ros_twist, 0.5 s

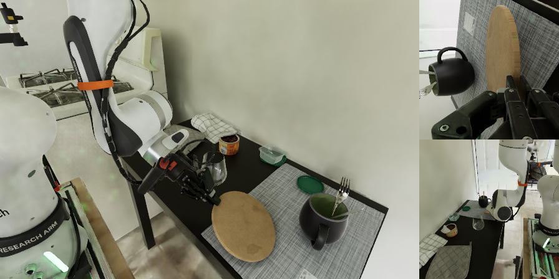R 356 -156 83, 32 -76 -56, -22 51 -83, 10. Camera 94 -430 518, 56 63 -53, 75 -66 1

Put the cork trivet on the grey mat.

twist: {linear: {x: 0.000, y: 0.000, z: -0.065}, angular: {x: 0.00, y: -0.01, z: -0.01}}
gripper: {position: 0.000}
